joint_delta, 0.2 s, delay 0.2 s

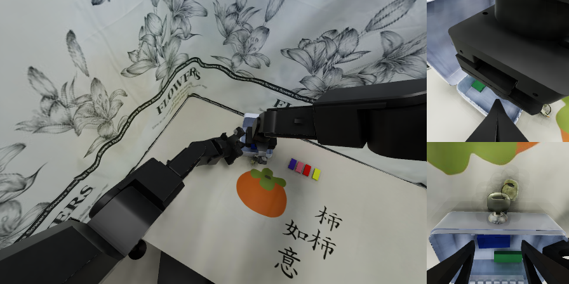R joints -58 16 111 -57 58 39 -27, 570 -144 33, 8 1 -100, 9 100 1, 57. L joints 26 1 -39 40 -1 -30 4, 565 -89 46, 41 -77 -48, -88 -47 -1, 0. Torso joints 0. Base. Camera 218 27 685, 49 0 -87, 0 -100 0

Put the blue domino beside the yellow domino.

R499500503526502483497501 L497500502497501503492500
